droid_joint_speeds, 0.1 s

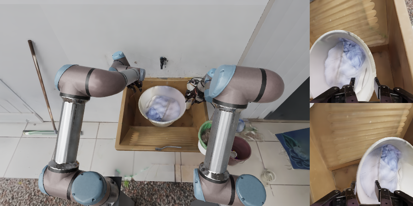R joints 81 -49 106 -144 -71 7, 604 -172 784, 0 33 -94, 27 91 32, 42. L joints 78 -34 75 -123 -112 0, 708 198 774, -19 -34 -92, 13 92 -37, 42. Camera -104 45 1856, 54 2 -84, 2 -100 -1

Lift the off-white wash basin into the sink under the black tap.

[0.00, 0.00, 0.00, 0.00, 0.00, 0.00, 0.52, 0.00, 0.00, 0.00, 0.00, 0.00, 0.00, 0.52]
